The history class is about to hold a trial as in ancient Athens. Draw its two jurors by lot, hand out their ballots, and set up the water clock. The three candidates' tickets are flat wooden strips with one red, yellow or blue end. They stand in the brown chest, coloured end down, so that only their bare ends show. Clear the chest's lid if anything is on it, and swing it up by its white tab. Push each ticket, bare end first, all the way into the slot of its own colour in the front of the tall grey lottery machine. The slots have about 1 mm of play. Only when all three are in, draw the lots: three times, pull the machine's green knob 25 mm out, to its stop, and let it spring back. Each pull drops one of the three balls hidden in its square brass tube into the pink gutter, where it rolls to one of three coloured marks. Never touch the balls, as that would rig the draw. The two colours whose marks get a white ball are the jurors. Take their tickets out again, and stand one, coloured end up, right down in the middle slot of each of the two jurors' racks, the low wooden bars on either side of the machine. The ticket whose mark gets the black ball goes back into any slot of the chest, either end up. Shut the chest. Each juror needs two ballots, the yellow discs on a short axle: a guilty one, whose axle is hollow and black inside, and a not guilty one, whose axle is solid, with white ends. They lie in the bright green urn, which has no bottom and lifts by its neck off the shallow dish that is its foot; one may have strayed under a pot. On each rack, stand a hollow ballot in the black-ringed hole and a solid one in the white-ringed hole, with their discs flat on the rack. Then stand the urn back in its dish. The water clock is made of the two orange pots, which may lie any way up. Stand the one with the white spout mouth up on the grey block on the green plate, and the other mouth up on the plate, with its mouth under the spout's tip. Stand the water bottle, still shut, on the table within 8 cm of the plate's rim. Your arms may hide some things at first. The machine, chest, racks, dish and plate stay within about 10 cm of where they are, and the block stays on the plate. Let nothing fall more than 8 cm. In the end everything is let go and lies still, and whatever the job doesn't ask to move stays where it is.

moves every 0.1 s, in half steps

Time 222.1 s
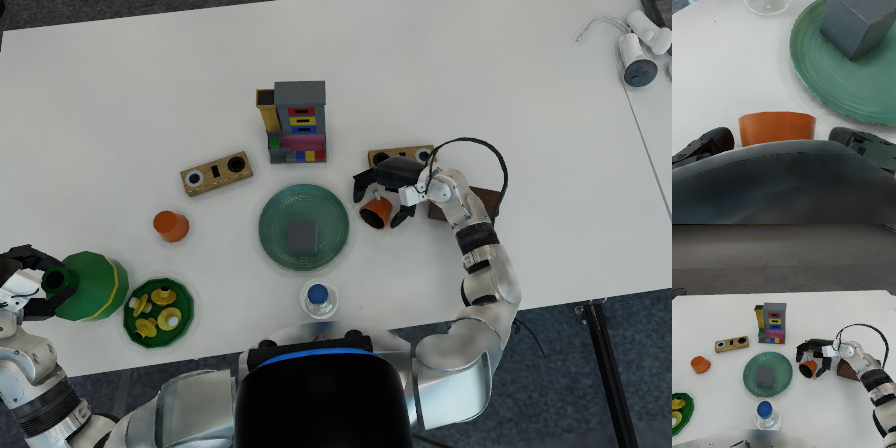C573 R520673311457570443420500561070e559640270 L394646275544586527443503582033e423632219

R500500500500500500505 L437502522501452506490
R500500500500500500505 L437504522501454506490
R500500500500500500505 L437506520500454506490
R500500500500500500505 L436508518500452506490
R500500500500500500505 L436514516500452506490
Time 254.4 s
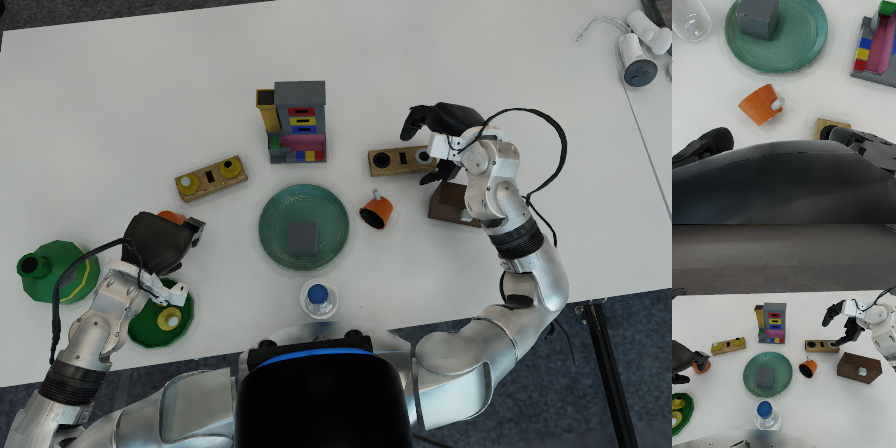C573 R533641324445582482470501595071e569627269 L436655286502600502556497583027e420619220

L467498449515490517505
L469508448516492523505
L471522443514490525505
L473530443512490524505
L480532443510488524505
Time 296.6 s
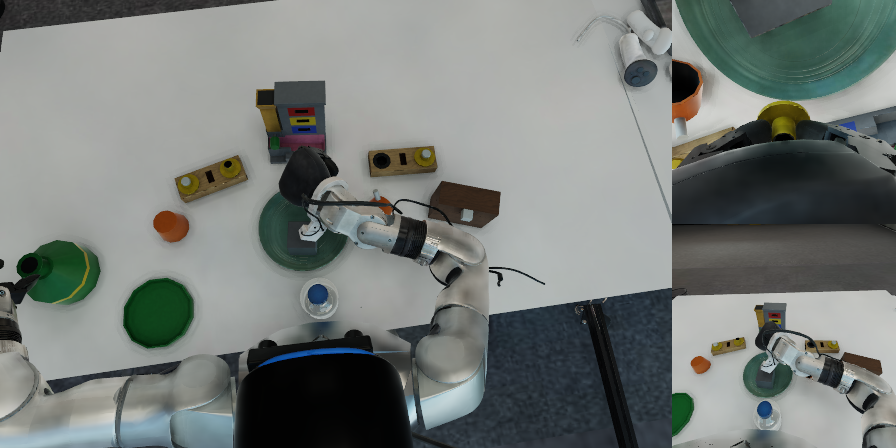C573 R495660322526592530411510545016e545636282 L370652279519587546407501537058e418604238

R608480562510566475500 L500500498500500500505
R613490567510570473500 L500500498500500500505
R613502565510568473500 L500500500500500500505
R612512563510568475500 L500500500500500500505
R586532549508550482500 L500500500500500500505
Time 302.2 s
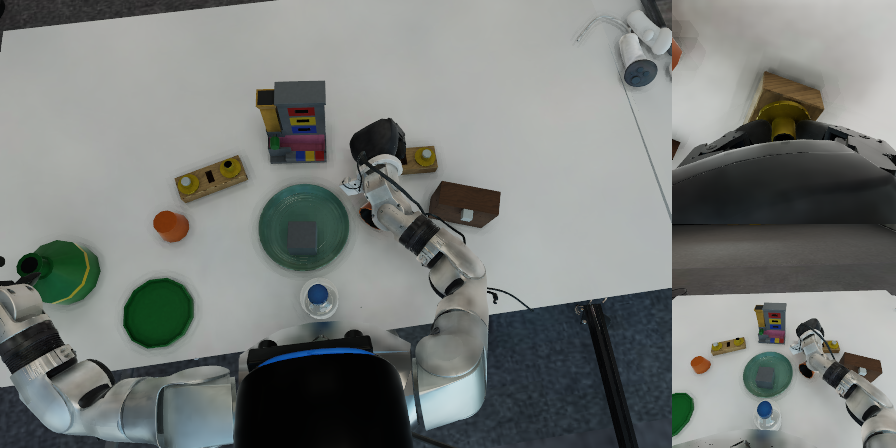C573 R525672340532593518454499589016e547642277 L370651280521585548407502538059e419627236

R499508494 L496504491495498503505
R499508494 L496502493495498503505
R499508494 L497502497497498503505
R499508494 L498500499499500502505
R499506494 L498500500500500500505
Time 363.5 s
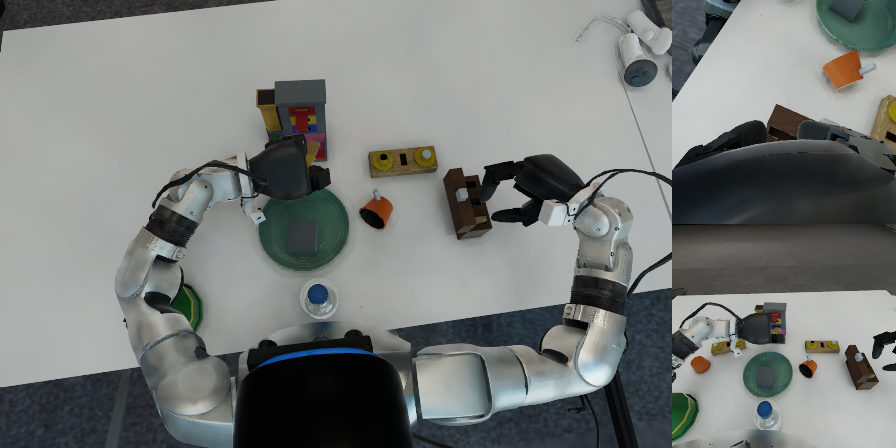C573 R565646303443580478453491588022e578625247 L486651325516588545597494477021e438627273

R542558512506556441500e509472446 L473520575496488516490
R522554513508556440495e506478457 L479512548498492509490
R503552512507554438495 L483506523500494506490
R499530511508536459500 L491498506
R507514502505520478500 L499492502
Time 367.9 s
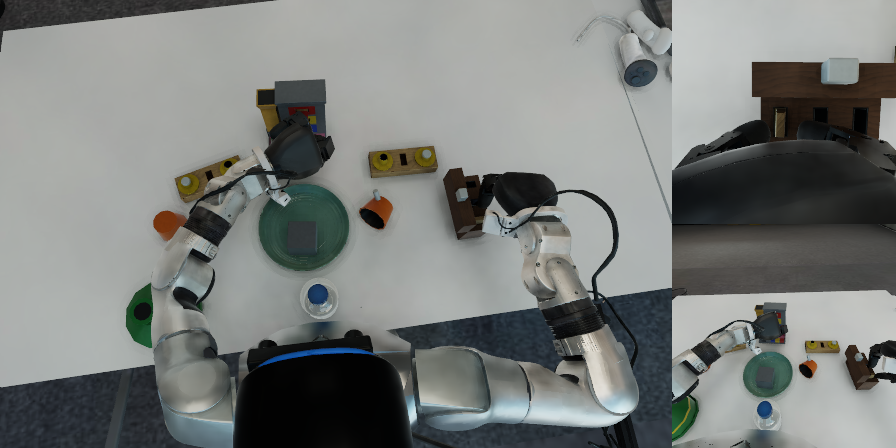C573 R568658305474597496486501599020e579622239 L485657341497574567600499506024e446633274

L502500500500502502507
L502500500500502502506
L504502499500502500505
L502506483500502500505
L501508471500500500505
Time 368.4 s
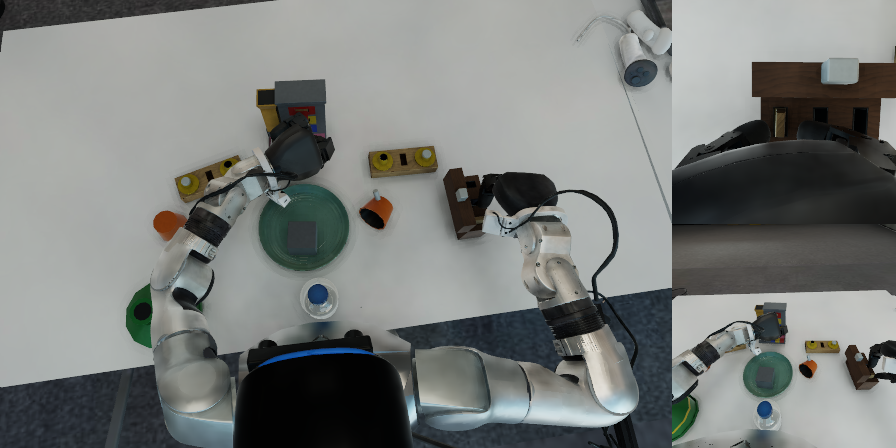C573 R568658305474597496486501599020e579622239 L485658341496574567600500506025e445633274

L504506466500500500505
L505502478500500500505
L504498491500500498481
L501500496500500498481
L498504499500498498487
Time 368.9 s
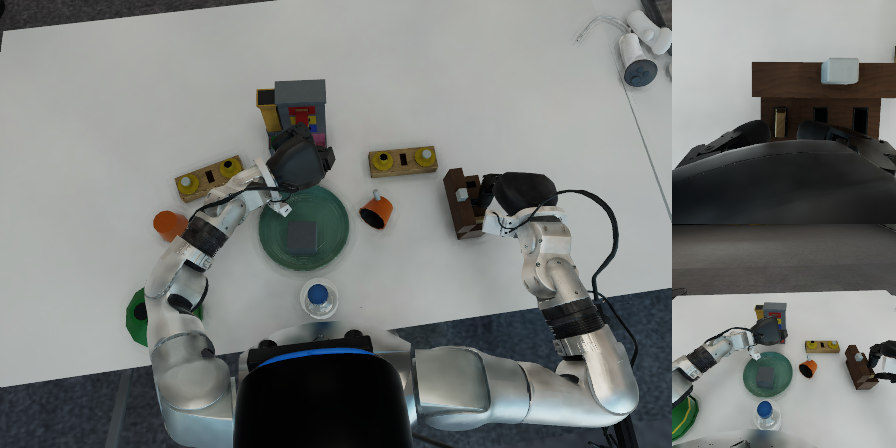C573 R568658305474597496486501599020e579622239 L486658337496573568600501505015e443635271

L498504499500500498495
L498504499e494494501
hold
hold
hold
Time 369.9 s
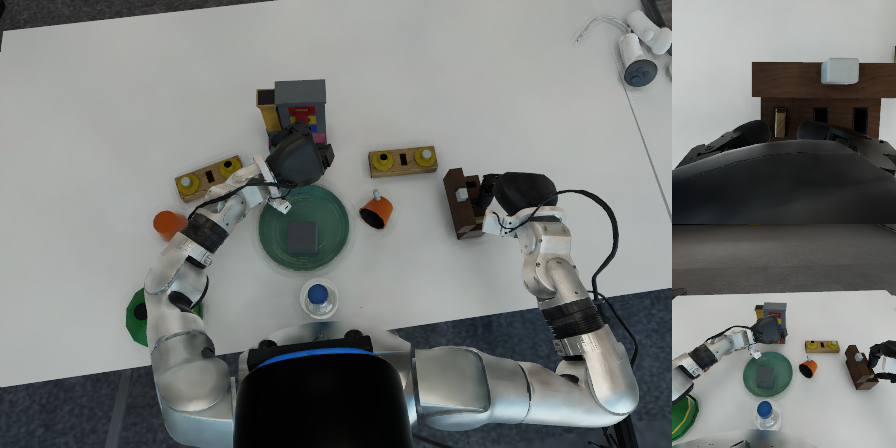C573 R568658305474597496486501599020e579622239 L486658338497573568600499505009e444634273

L497500513
L497502513
L495502514
L495502512
L492502508
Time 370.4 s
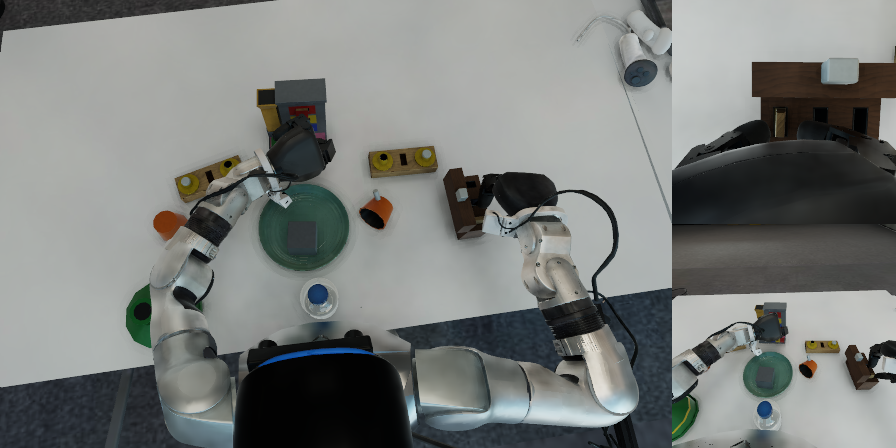C573 R568658305474597496486501599020e579622239 L487658340499574567600498503008e446633274

L491502506
L491500506
L491500504
L491502504
L491500504
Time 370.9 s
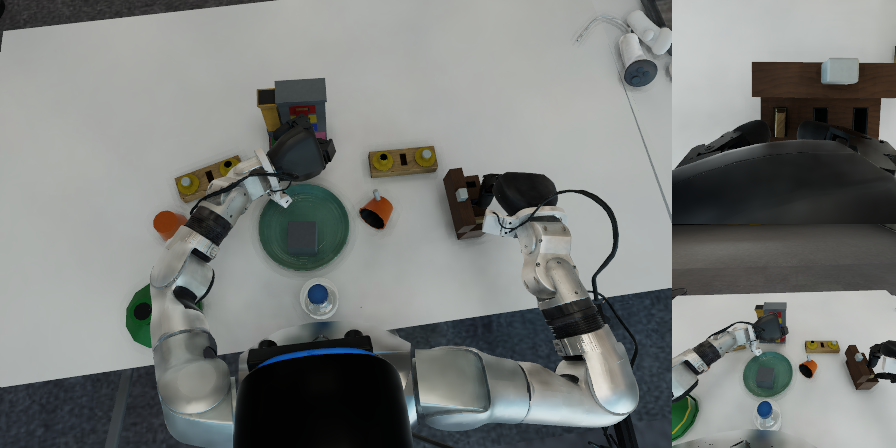C573 R568658305474597496486501599020e579622239 L487658341499574567600498503008e445633274

L493500504
L493500504
R500500500500500500507 L494500483
R500500500500500500507 L495500464
L500498467
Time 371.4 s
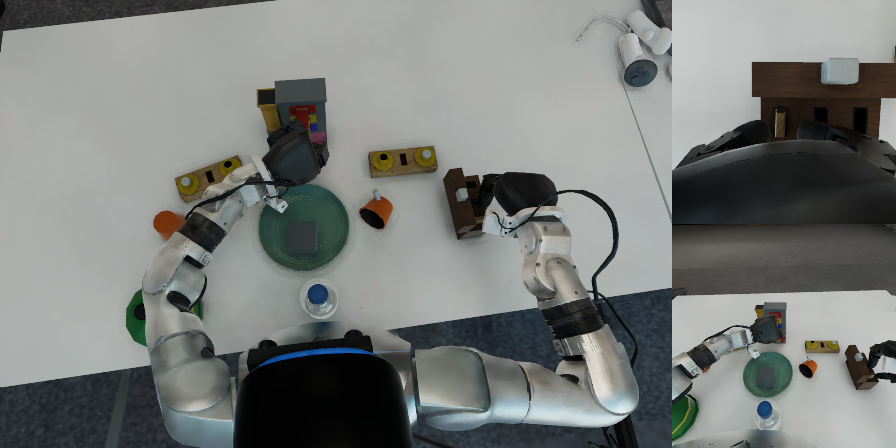C573 R568658305474597496486501599020e579622239 L483659339493574567600502508008e443634272

L519494479499506494500
L517468459501518481500
L516448430502532468500
L524428405506546459510
L535422399508550457510
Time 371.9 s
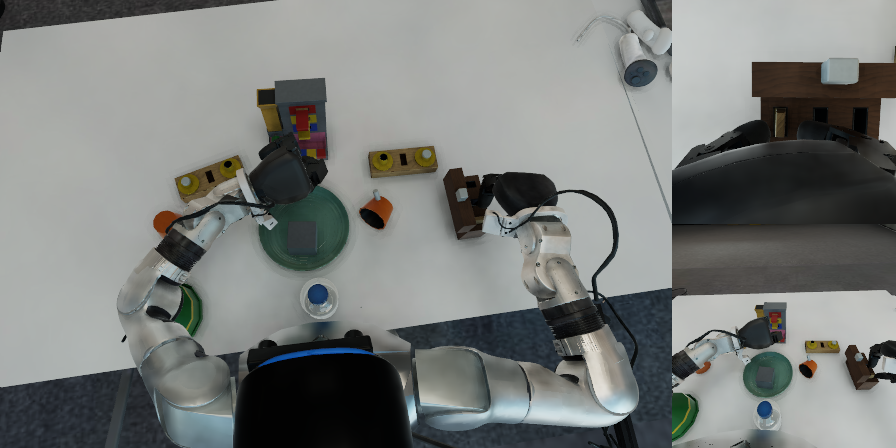C573 R568658305474597496486501599020e579622239 L485651327516571569599487491009e434634266

L530420398508550457512
L528420398508550457511
L526420399506548457515
L524422399506548457513
L520422398506548457516
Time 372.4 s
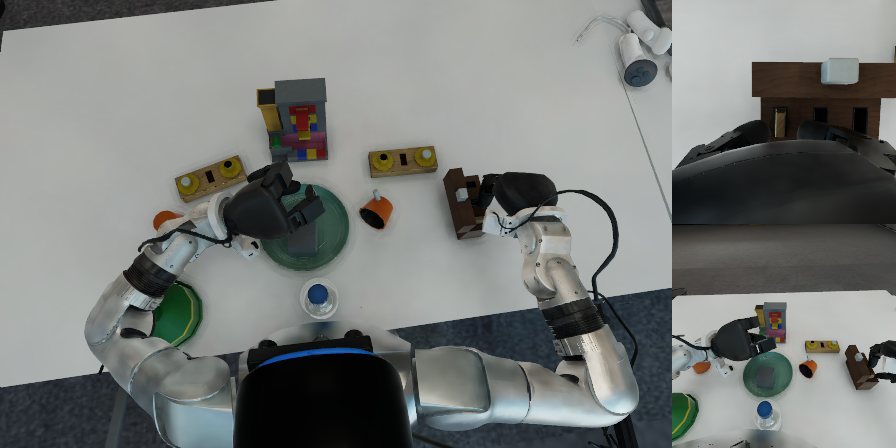C573 R568658305474597496486501599020e579622239 L489634307556556561583462459019e426632257

L518422399506548457514
L516424399506548457517
L514424400504548458514
L512426400504546458517
L512426398504546460514
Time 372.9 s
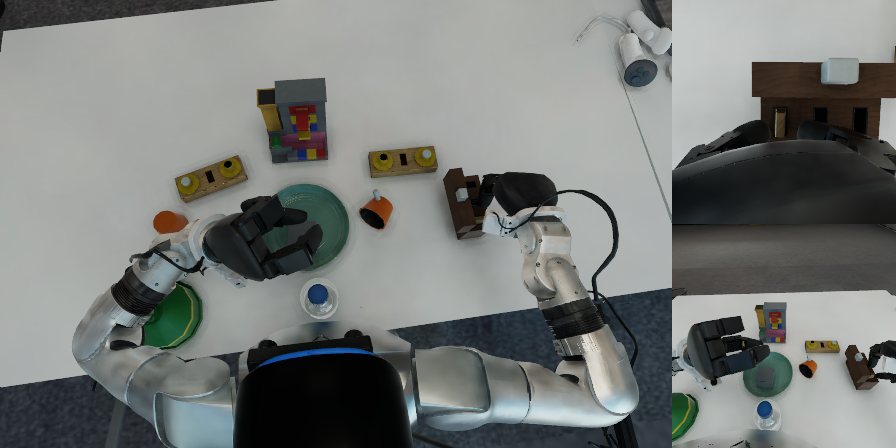C573 R568658305474597496486501599020e579622239 L492617287586531540551445433032e424631253

L506452433502532473511
L502478465499518486509
L499496488494508493507
L500500492495506495506
L500500492495504495506
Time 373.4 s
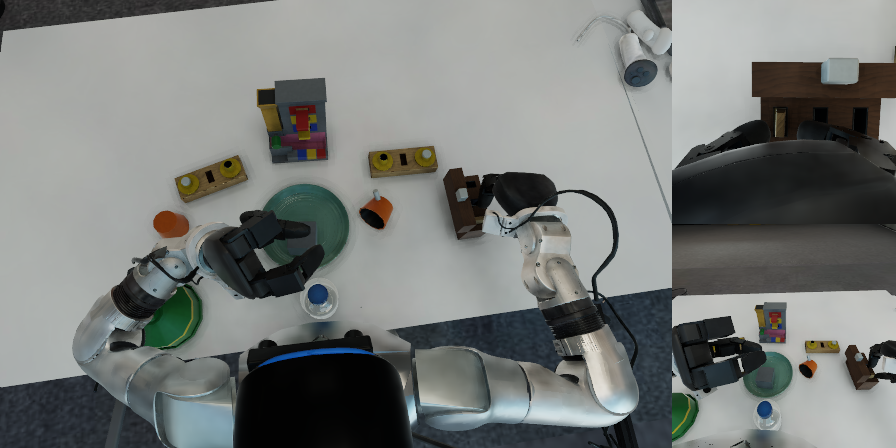C573 R568658305474597496486501599020e579622239 L493613281592523532540443428037e424631253

L498500492497504497506
L499500494497504497506
L500500498498502499505
L500502500498500500505
L500502500498500500505
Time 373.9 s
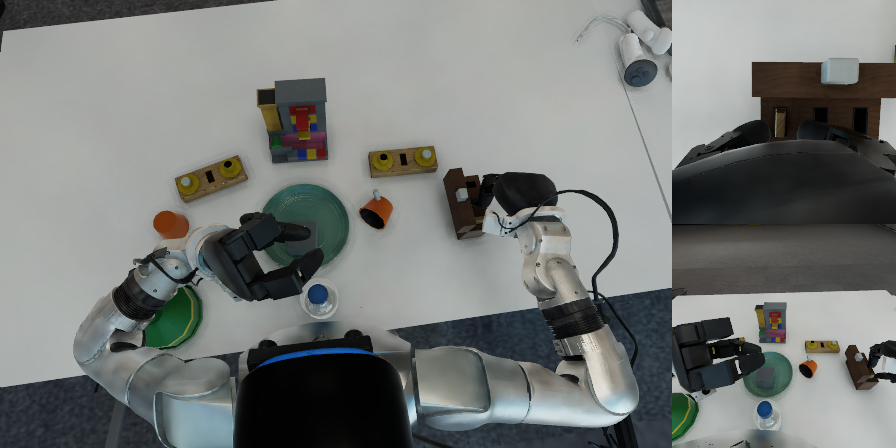C573 R568658305474597496486501599020e579622239 L493613280593522530537441428037e424632252

L500502500500500500505
R496512499 L500502500500500500505
R494524500 L500502500500500500505
R491534498 L500500500500500500505
R491538496 L500500500500500500505
R495526497 L500500500500500500505
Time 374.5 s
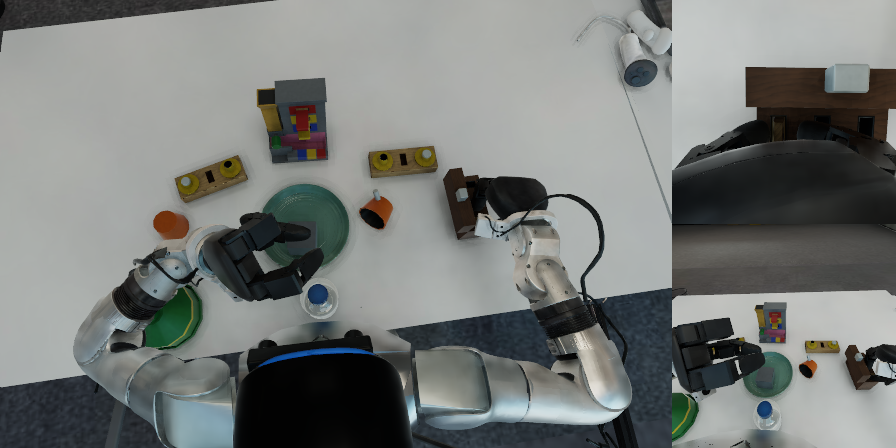C573 R566662305474597496485500599020e579624240 L493613280593522530538441428037e424632252

R499514496 L500500500500500500505
R501506498 L500500500500500500505
R502504500 L500500500500500500505
R500504500500500500478 L500500500500500500505
R500504500500500500478 L500500500500500500505
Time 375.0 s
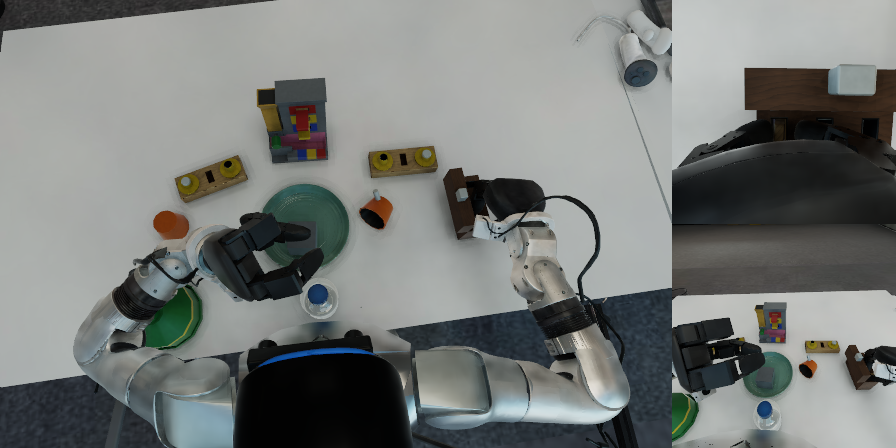C573 R566663305474597496486500599011e578624240 L493613280593522530538441428037e424632252

R500502498500500500487 L500500500500500500505
L500500500500500500505
L500500500500500500505
L500500500500500500505
R500478500 L500500500500500500505
R500454500 L500500500500500500505
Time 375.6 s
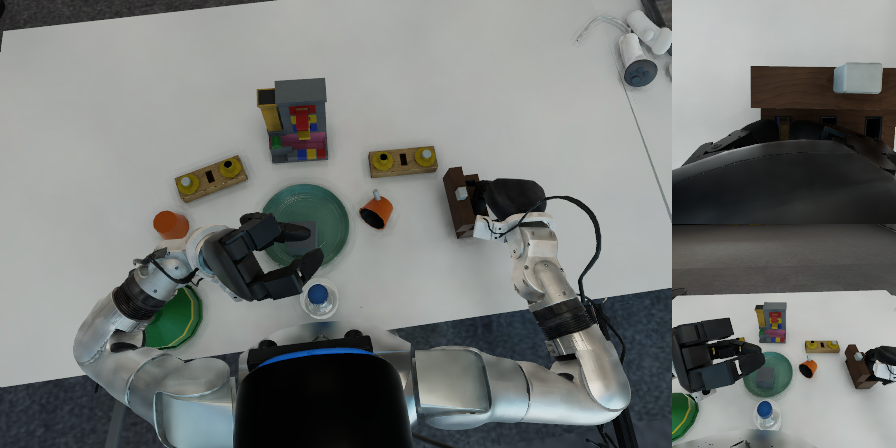C573 R566662304475597496486501599007e579624239 L493613280593522530537441428037e424632252

R498438500 L500500500500500500505
R496432501 L500500500500500500505
R496432501 L500500500500500500505
R498432500 L500500500500500500505
R499452502 L500500500500500500505
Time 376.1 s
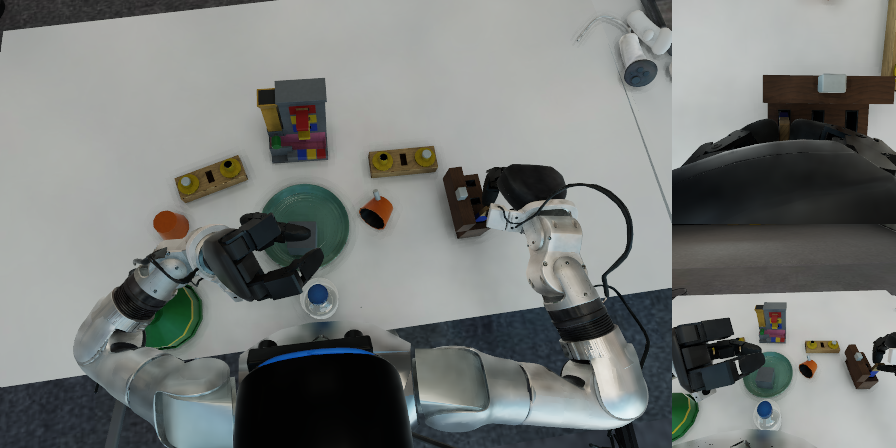C573 R566649304475597496485501599007e579619239 L493613280593522530537441428037e424632252

R499476502 L500500500500500500505
R498492500 L500500500500500500505
R498496500 L500500500500500500505
R498496500 L500500500500500500505
L500500500500500500505
L500500500500500500505
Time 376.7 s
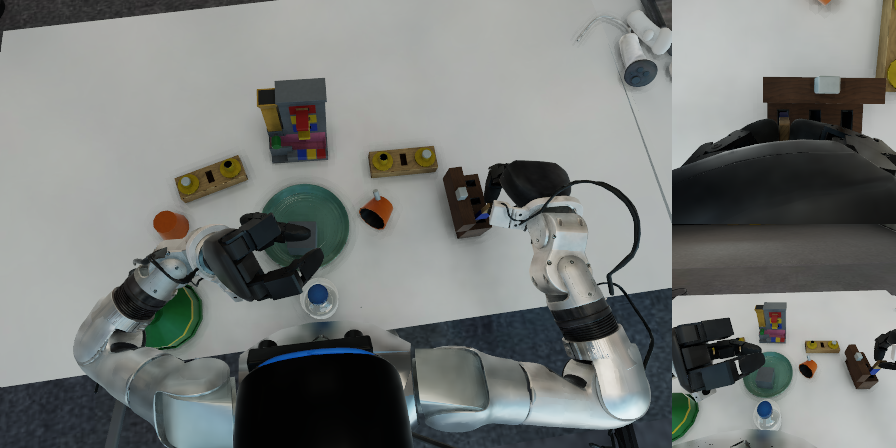C573 R566647305474597496485500599007e579618239 L493613280593522530537441428037e424632253

L500500500500500500505
L500500500500500500505
R502478500500492508496 L527508510500500500505
R506458499499482519496 L556514519500500500505
R508444498500474527496 L546512518500498502505
R506440499501472531496 L521510511501496504505
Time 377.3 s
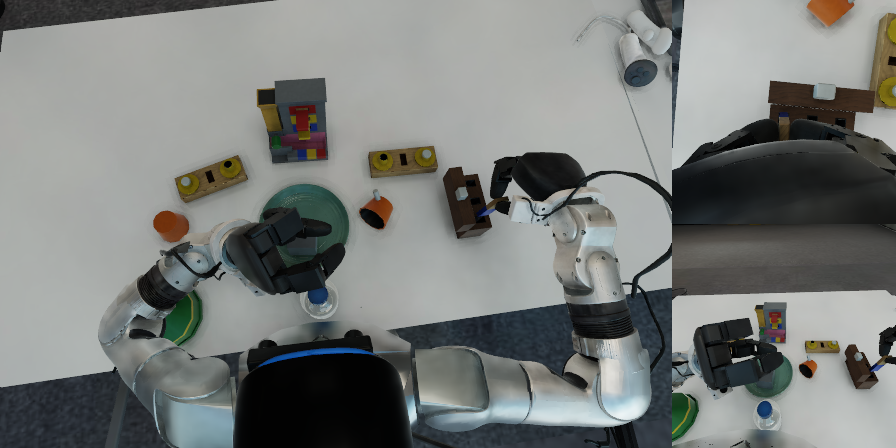C573 R566640304465593492475499597007e579617240 L499614282593522529536440429037e429635257

R495438495501466537496 L503506503501496504505
R484436492500460541496 L502502501502498501505
R468438487499452548496 L500500500502500501505
R456442482496448552496 L500500500502500501505
R446446480496444557496 L500500500500500500505
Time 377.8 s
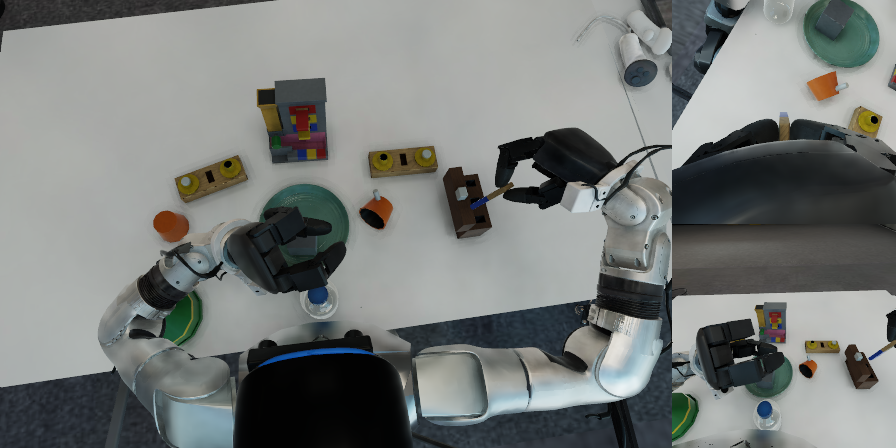C573 R560624303442579478447484583007e579616247 L500615282593523530538441429037e429635257

R439452478494444559496 L502498500500500500505
R431458478493442562496 L502498500500500500505
R426464477492442560496 L500498500500500500505
R419464479492442560496 L500498498500500500505
R412466478494440557496 L500498498500500500505
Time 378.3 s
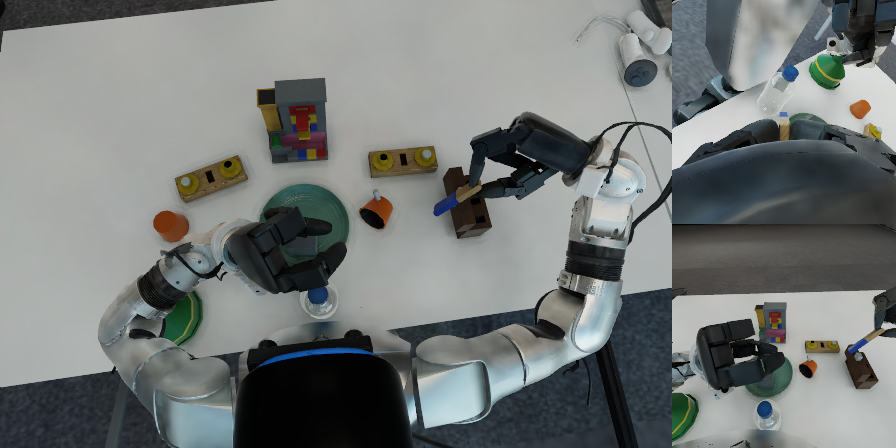C573 R544613299428548449430455555007e575623259 L500615282592523531538441429037e429635257

R399474476495440555496 L500500500500500500505
R388480474497440554496 L500500502500500500505
R380494474496446550496 L500500502500500500505
R374506474497450546496 L498500500500500500505
R417508481498470527496 L500500500500500500505
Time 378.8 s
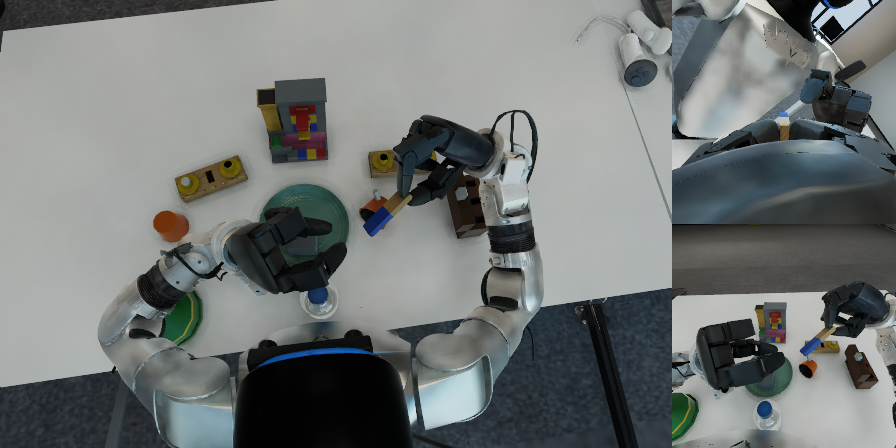C573 R522611295440521423436430531007e565635269 L500615282592523531538441429037e429635257

R460504489502486510496 L500500500500500500505
R491500496 L500500500500500498505
R493498496 L500500500500500500505
R493498496 L500500500500500500505
R493498496 L500500500500500500505
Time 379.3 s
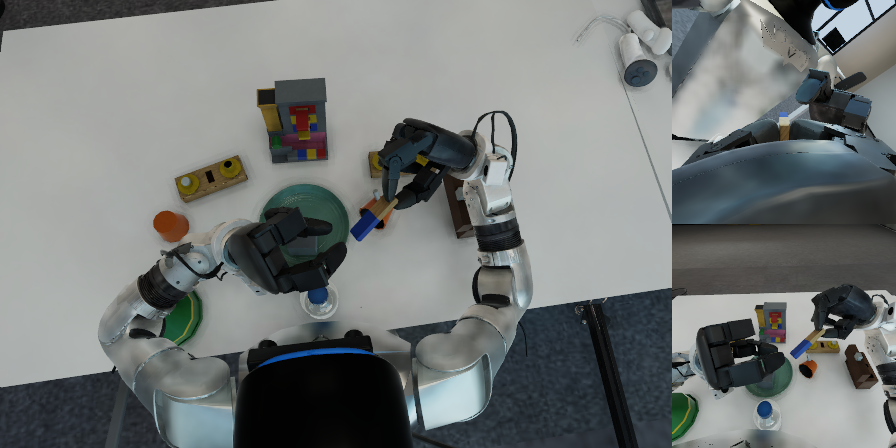C573 R518611294443519420437427527007e562636270 L500615282593523530538441429037e429635257

R495498497 L500500500500500500505
L500500500500500500505
L500500500500500500505
L500500500500500500505
L500500500500500500505
L505506503505492488505
L512510505513486478505
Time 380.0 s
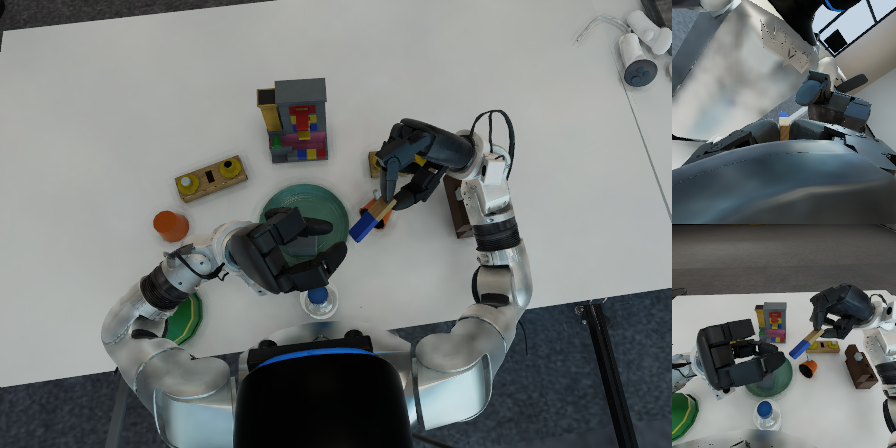C573 R517611294444519419437427526007e562636271 L500615283593518533537440429037e430637257

L520514507518482473505
L522512507518484479505
L520512505513486485505
L516510504509492494505
L516506504503496497505
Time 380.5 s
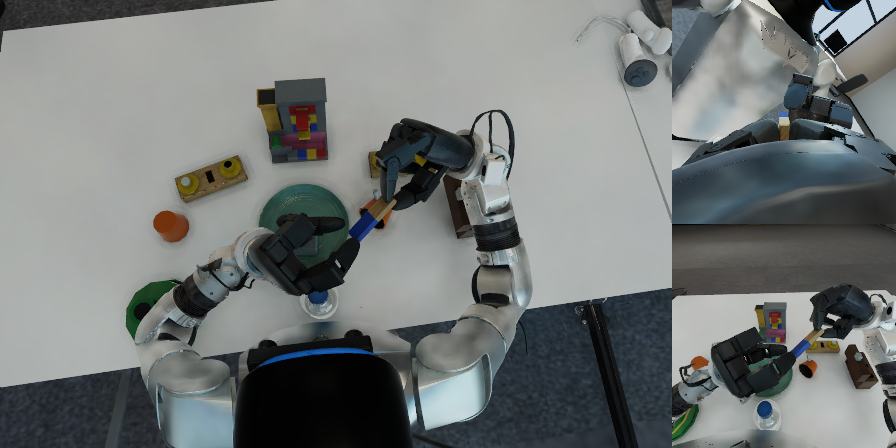C573 R517611294444519419437427526007e562636271 L504617284590502543536441427037e437646255

L517504504502500500505
L519502503502500501505
L517504504502500501505
L513504503502500501505
L506502500500500502505
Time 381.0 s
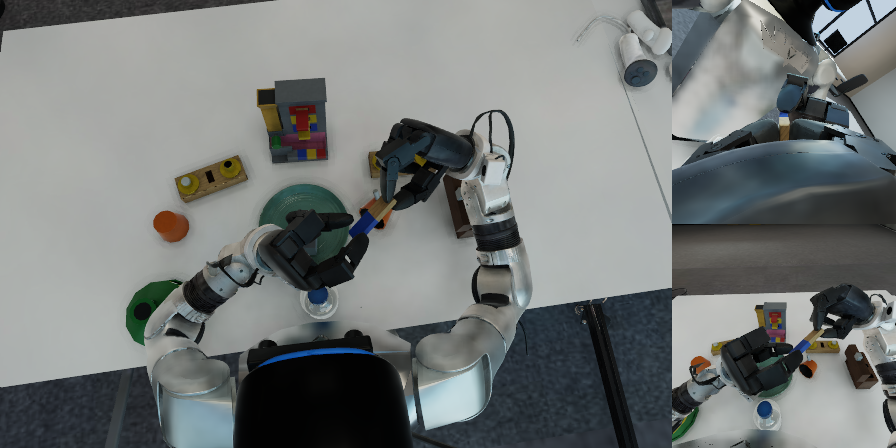C573 R517611294444519419437427526007e562636271 L507617286590501543536441427037e439646257

L503500497502500501505
L503500495502500501505
L503500495502502500461
L503500495500502500461
L503500497500500502474
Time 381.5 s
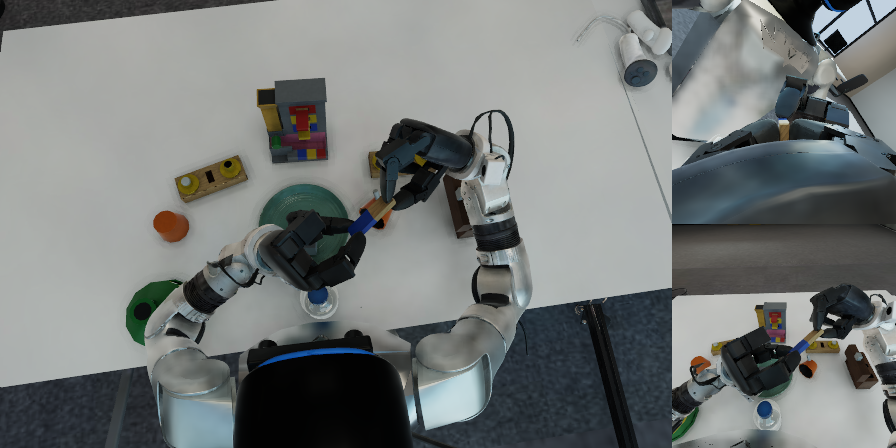C573 R517611294444519419437427526007e562636271 L507617286590501543536442427020e439646257

L503500497500500502483
L501500498500500502483
L501502498500502500483
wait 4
R500500500500500500526
R500500500500500500526
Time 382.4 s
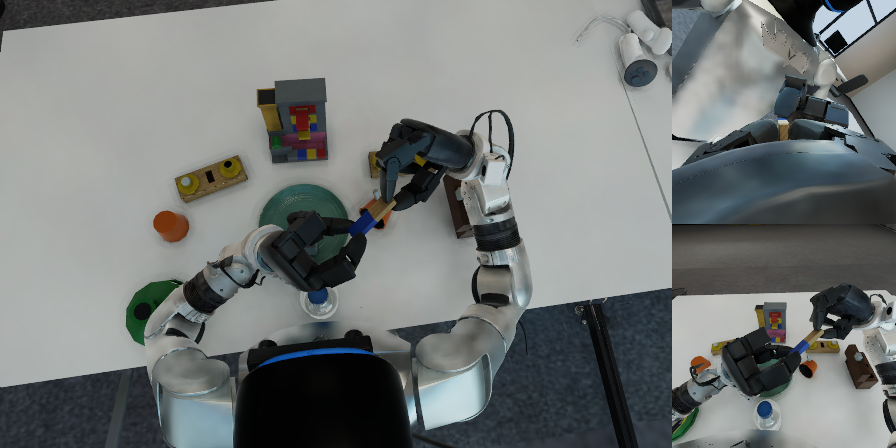C573 R517611294444519419437427526008e562636271 L507617286590501543536442427020e439646257

R500500500500500500519
R500500500500500500514 L499496502
R500500500500500500510 L499496502
R500500500500500500508 L499496502
R500502500500500500507 L499496502
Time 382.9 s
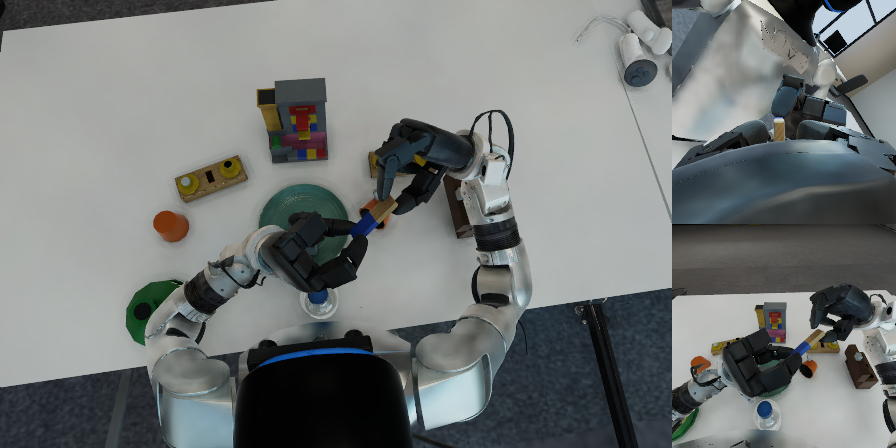C573 R517611294444519419437427526022e562636271 L507617285590502543536442427020e439646257

R500502500500500500506
R500500500500500500506
R514496521500500500505
R529490540500502500505
R525492535498502500505
R516498517498502500505
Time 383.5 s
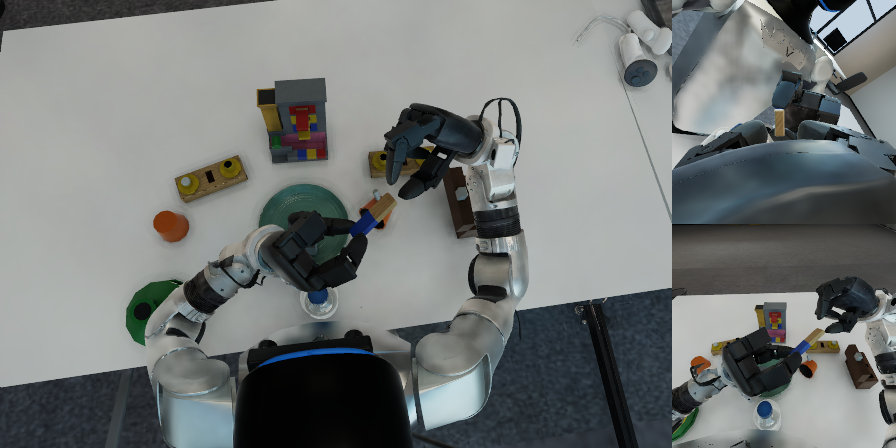C573 R520610299444519420437427527022e561634274 L507617285590502543536442427020e439646257

R505502503498498500505
R502500500500498502505
R502498500500500502505
R502498500500500500505
R502500500500500500505
R500500500500500500505
R511524520497518478500 L488530501492492518490
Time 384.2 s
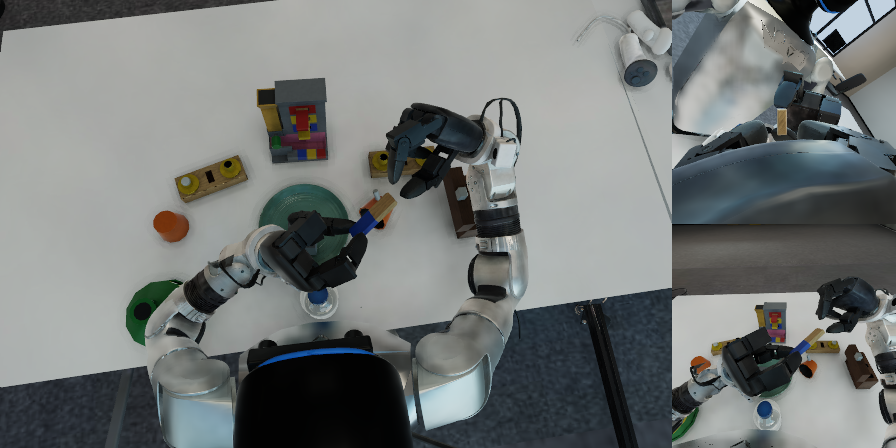C573 R521610299443519420437428527022e561634274 L507618286590503544537442428020e438646257

R520548540493538454500 L476560504484484535490
R526568555489550439500 L469574518480482544490
R525576558487552437500 L469570534482482544490
R525576560485554438500 L466574556482478546490
R527576559486556435500 L462578569483472548490
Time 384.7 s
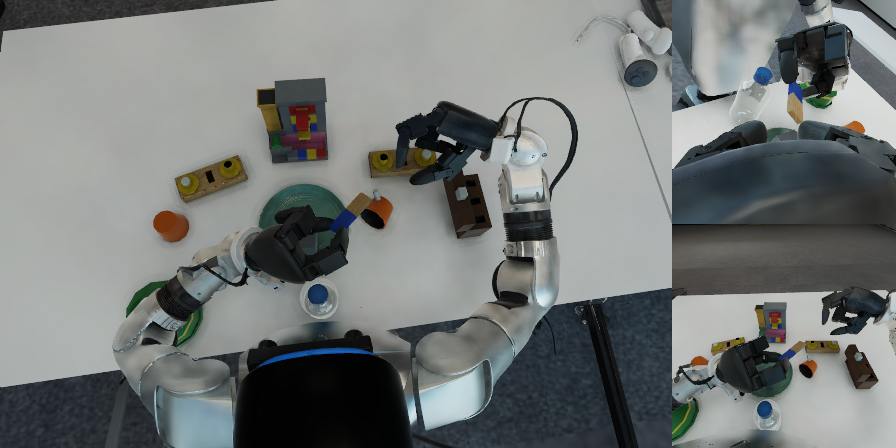C573 R526624310431542441428461557022e567628270 L500633293576537554565451442020e431641254

R527576559486556435500 L456582581486468551490
R527576557488554435500 L453586586488466552490
R527574559488554435500 L453586592493464553490
R531574558490554434500 L453584594494464551490
R524550539493538456500 L457572591497468544490
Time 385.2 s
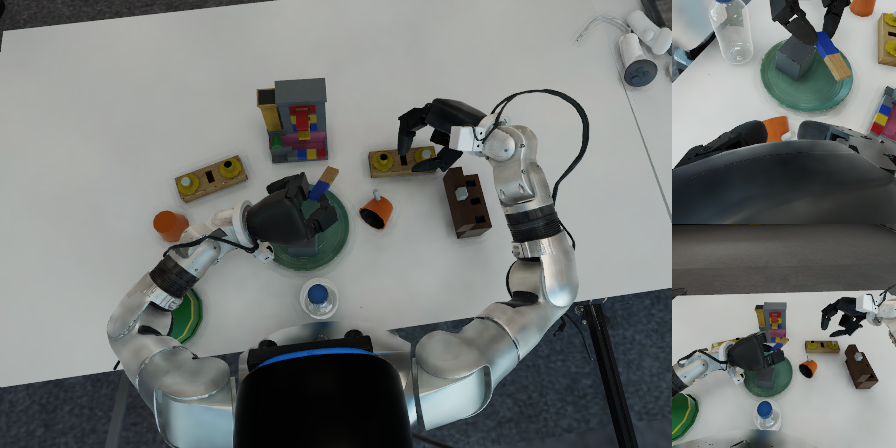C573 R531639322439569461445499584022e569623270 L491650312542563565591476465020e431637259

R517526518497520478500 L458564587497470540490
R510506508500508494500 L462552581500474533490
R505500505 L466544579501478529490
R505498505 L469534576501482522490
R505498505 L471526573502486518490
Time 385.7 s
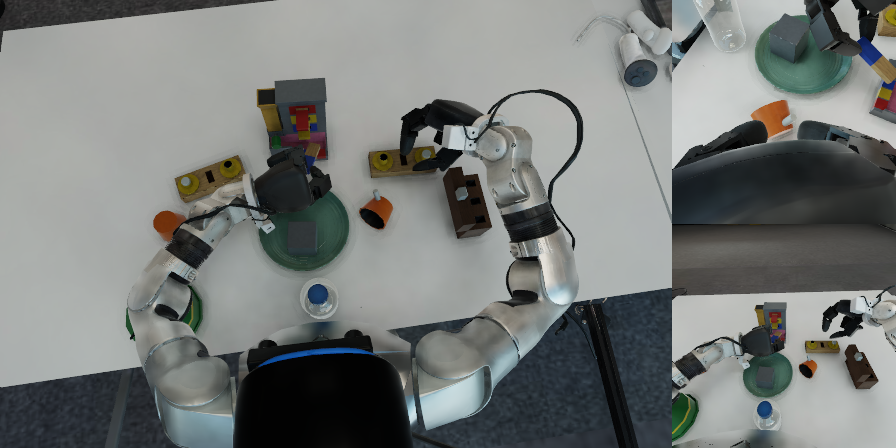C573 R532641323441572463450503586022e569623271 L486659329518569570598496480020e438636267

R505500503 L477516547500492510490e519480528
R503498503 L481508523501494506490e506484515
L489502507
L495498503
L493494506
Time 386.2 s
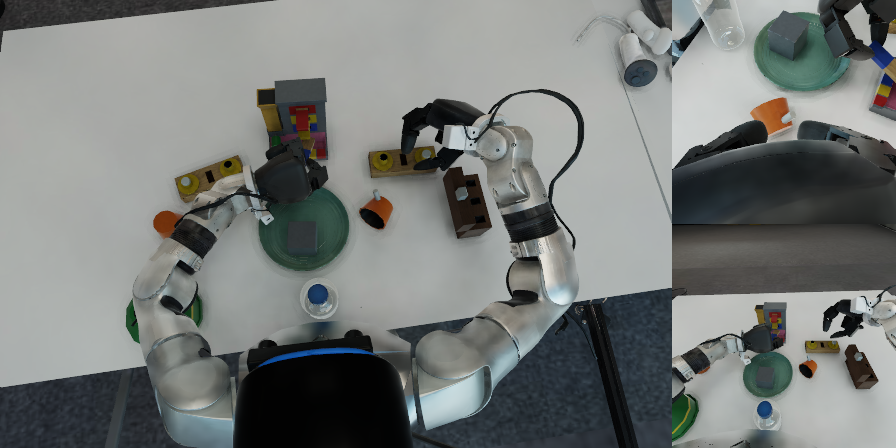C573 R533641324441573464450503587022e569623271 L484662332514570570598499482020e440634270

L495492505
L497494505
L497496503
L499498502
hold
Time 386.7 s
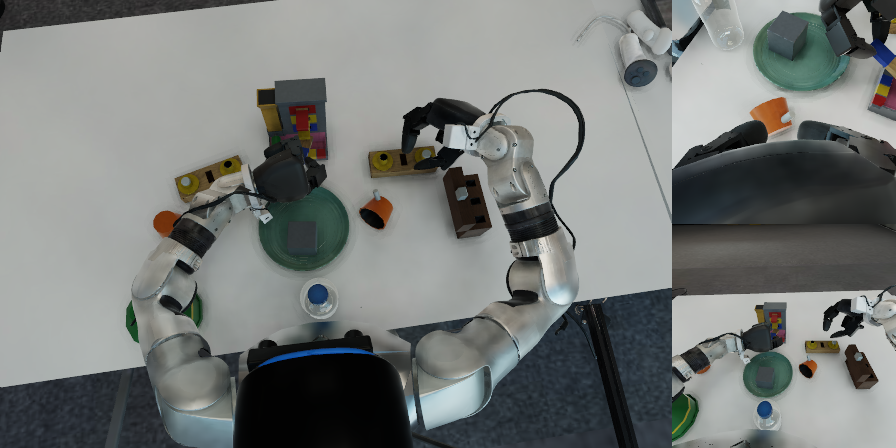C573 R533641324441573465451502587022e569623271 L484661333513570570598499483020e440633271

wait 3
L502500508
L499500515
L498502517
L496504516
L493506512
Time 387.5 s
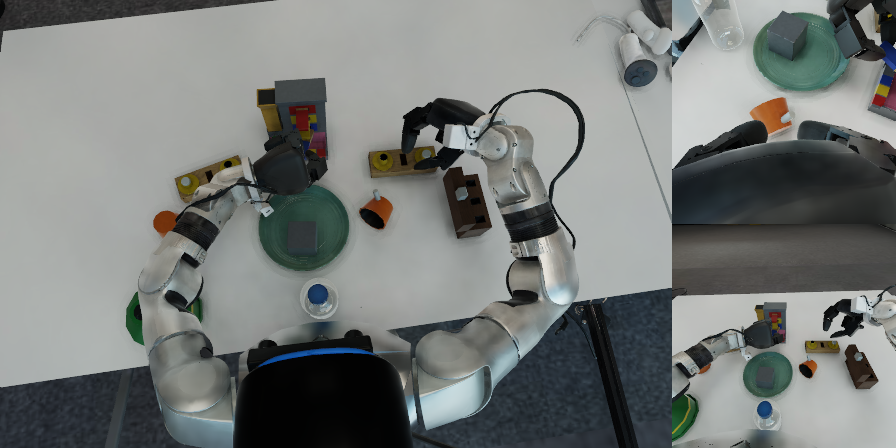C573 R533641324441573465451502587022e569623271 L484660336514569571599498483020e442633273

L490506511
L489508505
L488508503501500504490
L496512501511490503490e495502495
L505516503521482503490e497516488
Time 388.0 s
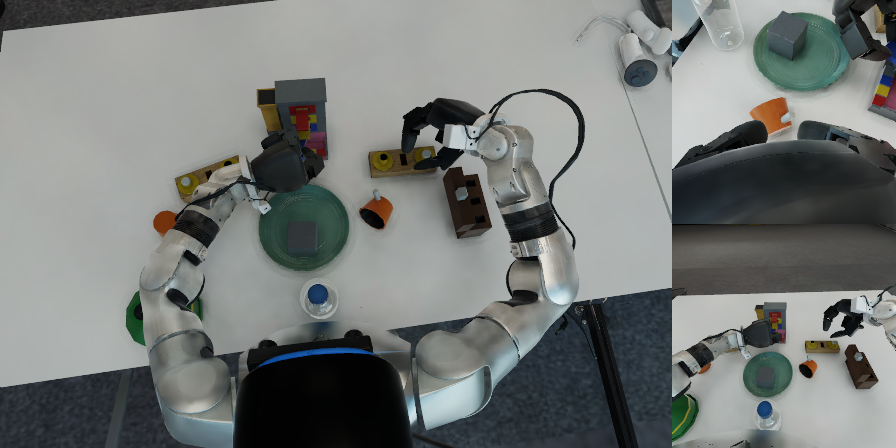C573 R533641324441573465451502587022e569623271 L483661338511566574599500486020e443633273

L511518501523478501490
L509518504522478499490
L507514502519482501490
L506514500519482501490
L508516500519482503490
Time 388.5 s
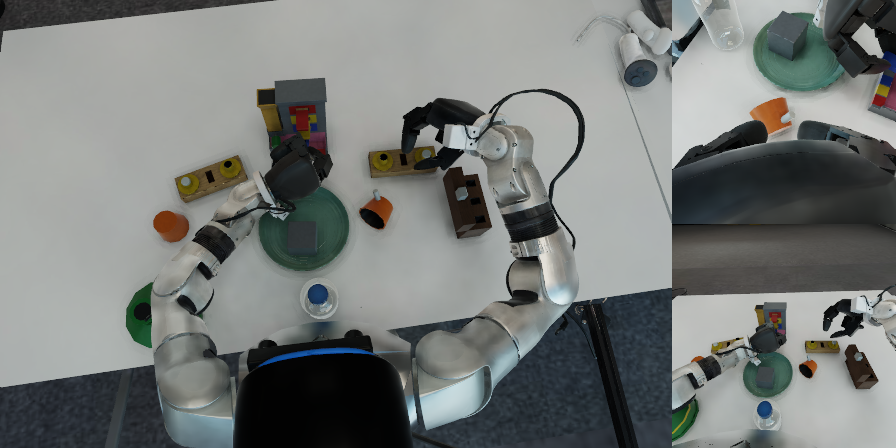C573 R533641324441573465451502587022e569623271 L485663339501555583600498500020e445638271

L506516500517484504490e518512500
L502512500511490503490e511502503
L501510498
L501508496
L500508498
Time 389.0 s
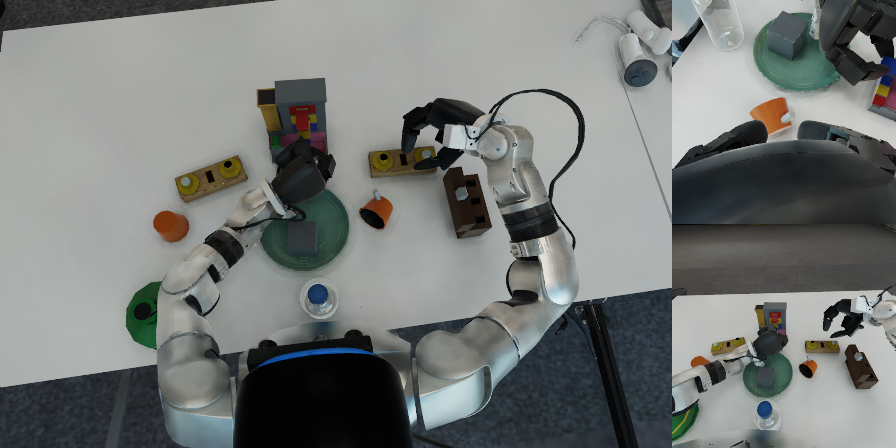C573 R533641324441573465451502587022e569623271 L486664339495548588600498507020e447639271

L500506498
L500506498
L500506498
L500506498
L500504498
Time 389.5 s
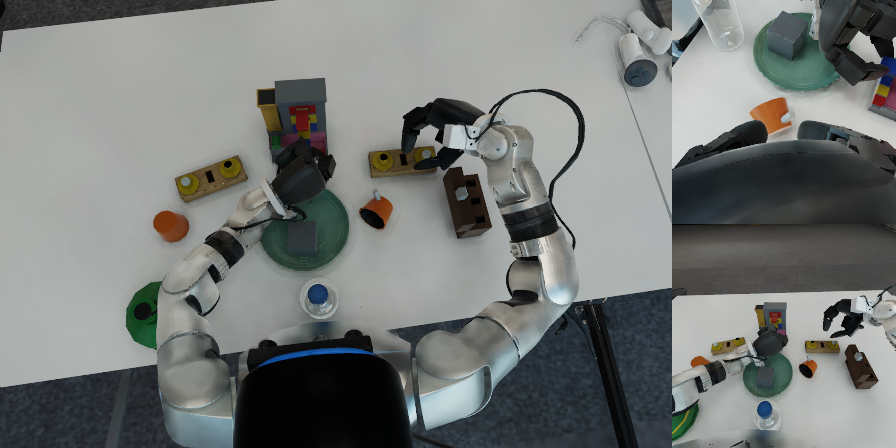C573 R533641324441573464451502587022e569623271 L486665339494548588600499507020e447639271

L500504498
L500504498
L500504498
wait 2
L501502504
L501502512
L500500516
L499498519
L499494515500498500515
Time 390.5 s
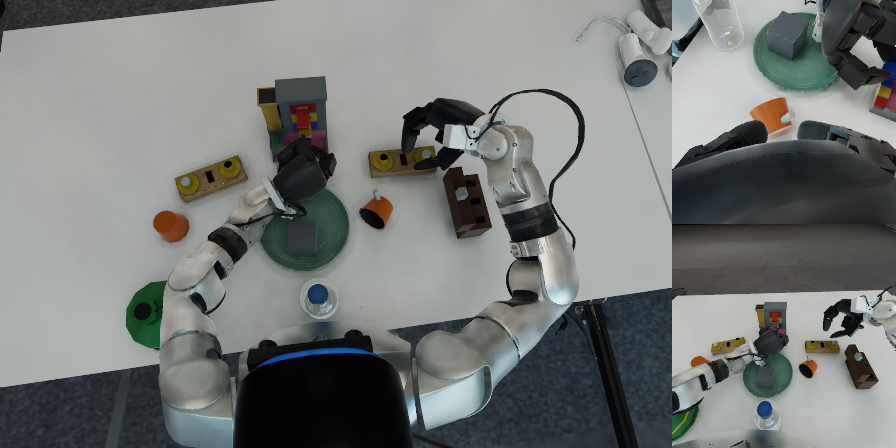C573 R533641324441573465451502587022e569623271 L486666341495548587600500506020e449639272

L497494511500498500515
L498494507502498500512
L497492505503498497508
L501490504503498497507
L503488503503500497506
